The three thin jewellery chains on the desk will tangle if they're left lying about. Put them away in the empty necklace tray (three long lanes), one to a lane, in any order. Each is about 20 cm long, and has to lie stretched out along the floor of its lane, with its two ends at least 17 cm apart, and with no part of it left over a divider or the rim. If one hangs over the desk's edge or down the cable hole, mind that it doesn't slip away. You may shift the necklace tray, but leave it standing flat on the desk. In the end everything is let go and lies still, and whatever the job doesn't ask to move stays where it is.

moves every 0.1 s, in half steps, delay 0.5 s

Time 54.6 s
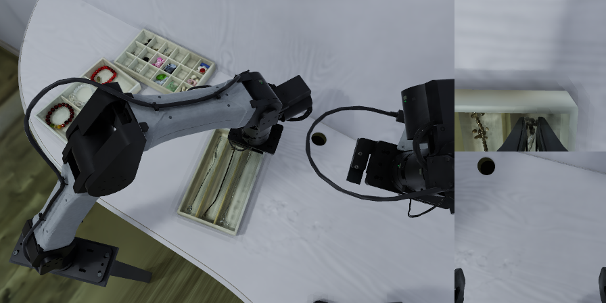C566 R567633299511594532595499469098 L517680333504598517594502465010

L498512492
L496510493
L496506495
L499502498
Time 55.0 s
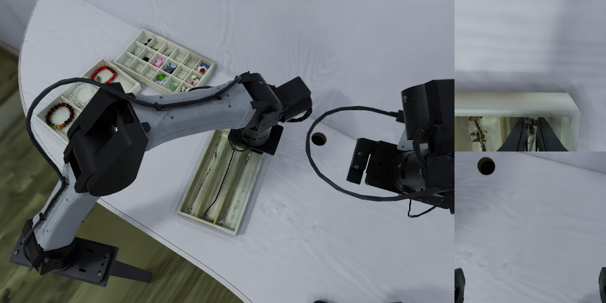C566 R567633299511594532595499469098 L517680333504598517594502465010

hold
hold
hold
hold
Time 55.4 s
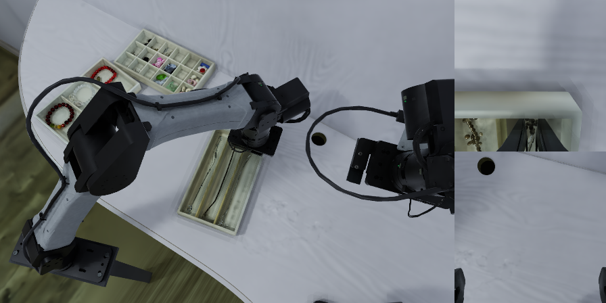C566 R567633299511594532595499469098 L517682332505599514594500465010

L498500501501500502514
L498500501501500502508
L498500501501500502506
hold
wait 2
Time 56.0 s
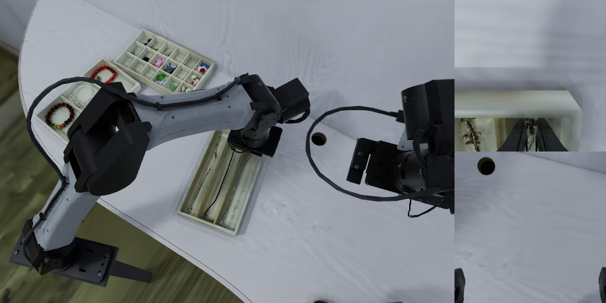C566 R567633299511594532595499469098 L517682332505599514594500465010

hold
L501482502
L502468501
L494428495504500499500
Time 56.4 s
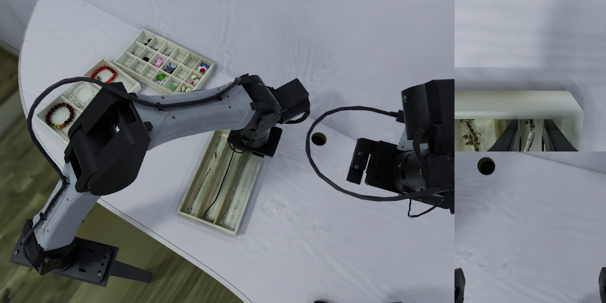C566 R567633299511594532595499469098 L516682331505599514594500465018

L483396486506500498500
L456368465515500493500
L438338448523500487500
L416334431534500481540
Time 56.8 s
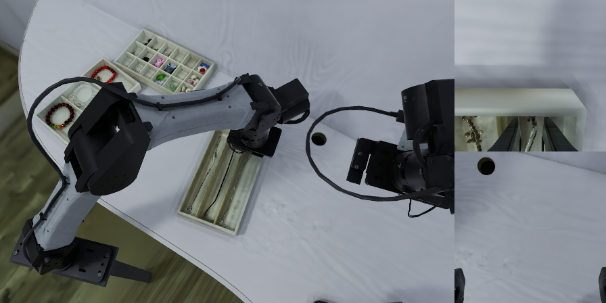C566 R567633299511594532595499469098 L516682331504599513594501465018

L411350420538500482540
L405384420537498485540
L405402427537494485540
L412422439529492487532
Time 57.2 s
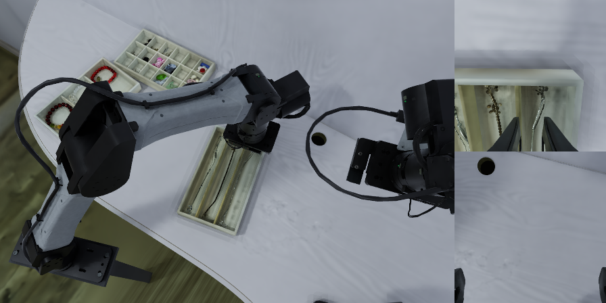C566 R567633299511594532595499469098 L512672329503599515593503465018

L419430447524492489512
L440450466516490491500
L453468477509492495500
L471484488506492498500
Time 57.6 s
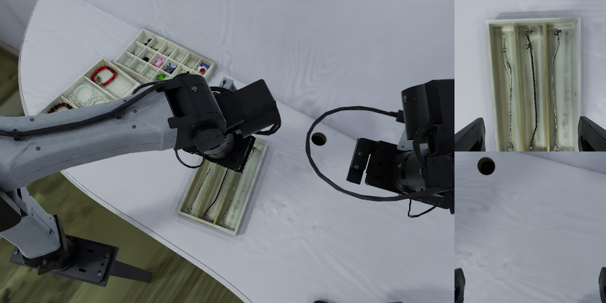C566 R567633299511594532595499469098 L497649316511595530592502461076

L481492493504494499500
L489492497505496496500
L491492498505496494500
L493492498505498494500
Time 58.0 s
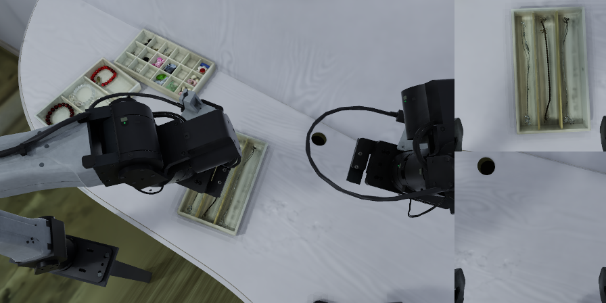C566 R567633299511594532595499469098 L486639307515590540592501462098

L495490497505498494500
L498488499505498494500
L500492500
hold
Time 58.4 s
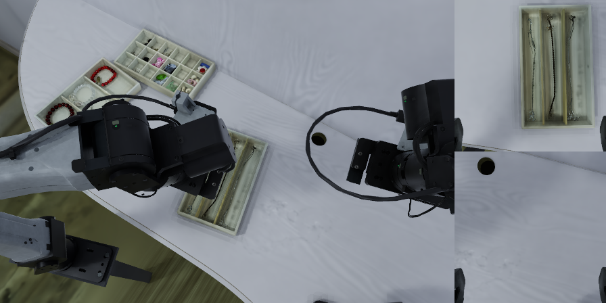C566 R567633299511594532595499469098 L484639306514590541593502464098

hold
hold
hold
hold
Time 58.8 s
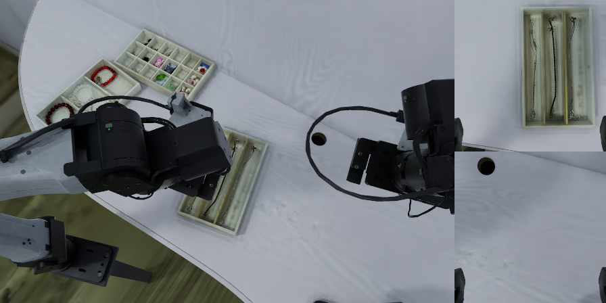C566 R567633299511594532595499469098 L484638306515589542593502464098

hold
hold
hold
hold
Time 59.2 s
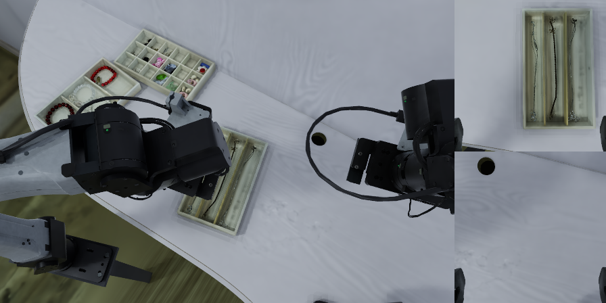C566 R567633299511594532595499469098 L483638306514589543594502465098

hold
hold
hold
hold
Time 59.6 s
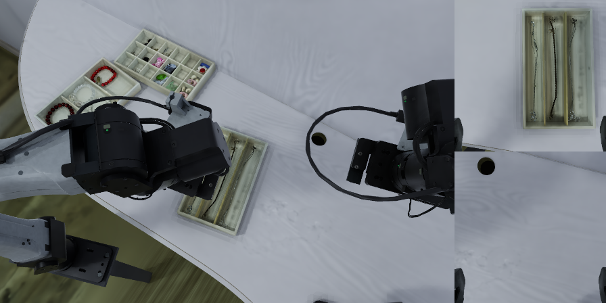C566 R567633299511594532595499469098 L483638306514589543594502465098

hold
hold
hold
hold
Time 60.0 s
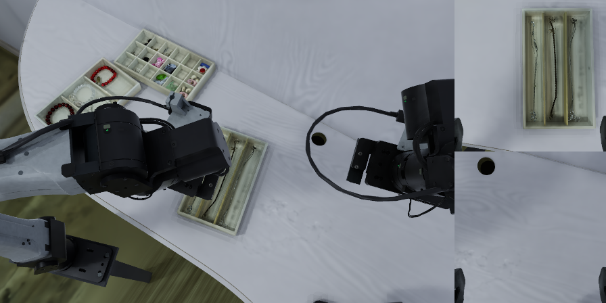C566 R567633299511594532595499469098 L483638306514589543594502465098

done
